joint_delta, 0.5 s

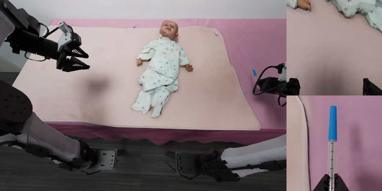R joints -51 115 75 -18 -31 -35, 363 -548 72, 69 -4 -73, -12 -99 -6, 7. L joints 22 109 100 -85 44 95, 360 253 203, 21 -66 -72, -95 -31 1, 59. Camera 56 6 561, 41 3 -91, 4 -100 -1

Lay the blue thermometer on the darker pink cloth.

R457615525641530537494 L499501496504501499501
